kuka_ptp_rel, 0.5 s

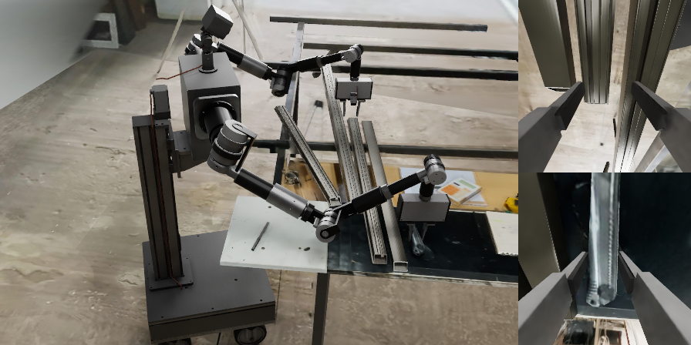R joints 155 -59 -92 -58 18 125 -95, 648 -593 28, -1 0 -100, 98 -22 -1, 31. L joints -150 -97 130 -64 -34 115 59, 706 189 68, 0 0 -100, -97 22 0, 50. Torso joints 530. Base. Camera -157 -1845 1241, 18 81 -56, 98 -22 0

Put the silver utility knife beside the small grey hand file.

R: PTP_REL {A1 -0.22, A2 -3.92, A3 -0.03, A4 -9.93, A5 0.63, A6 8.06, A7 3.81}
R: GRIP(28.4)
L: GRIP(48.9)
SET_base({forward 0.2, left 0.2, turn_left -0.05})
